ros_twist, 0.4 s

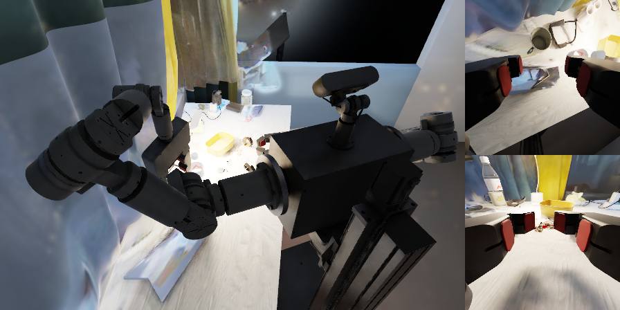R 563 -37 69, 40 89 -24, 91 -41 -2, 23. L 324 421 221, 31 -2 -95, 60 -78 21, 106. Camera -431 449 981, 71 -25 -66, -33 -94 0

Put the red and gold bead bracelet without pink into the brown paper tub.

right_twist: {linear: {x: 0.026, y: 0.025, z: 0.046}, angular: {x: -0.36, y: 0.16, z: -0.01}}
right_gripper: {position: 0.014}
left_twist: {linear: {x: 0.000, y: 0.000, z: 0.000}, angular: {x: 0.00, y: 0.00, z: 0.00}}
left_gripper: {position: 0.106}
